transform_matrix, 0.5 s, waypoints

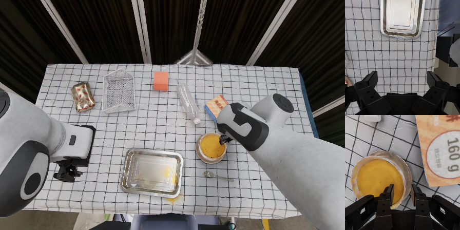R 444 -258 72, -10 22 -97, 36 -90 -25, 30. L 324 240 291, -4 1 -100, -100 1 4, 85. Camera 246 -22 855, 37 0 -93, 3 -100 1
right matrix: 0.928 0.359 -0.101 0.444 0.372 -0.900 0.225 -0.258 -0.010 -0.246 -0.969 0.072; gripper: 0.030
left matrix: -0.008 -0.999 -0.044 0.324 -1.000 0.008 0.007 0.240 -0.007 0.044 -0.999 0.291; gripper: 0.085

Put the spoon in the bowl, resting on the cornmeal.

right matrix: 0.983 0.176 -0.057 0.429 0.184 -0.961 0.206 -0.255 -0.019 -0.213 -0.977 0.116
